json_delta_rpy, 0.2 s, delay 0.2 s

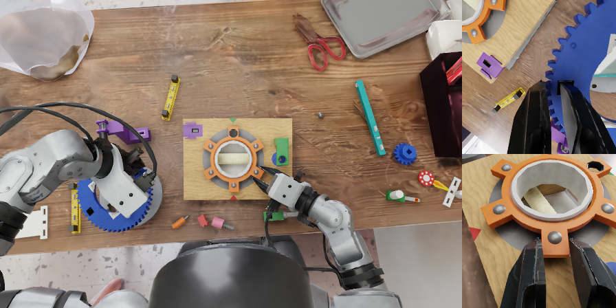R 227 -60 61, 58 70 -42, 81 -54 23, 21. L 235 172 158, 9 -29 -95, -54 79 -29, 12. Camera 106 9 737, 24 -1 -97, -5 -100 0

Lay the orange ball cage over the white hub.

{"right": {"position": {"x": 0.5, "y": 0.0, "z": -0.7}, "rotation": {"roll": 0.0, "pitch": 0.2, "yaw": -0.1}, "grip": 0.00}, "left": {"grip": 0.00}}
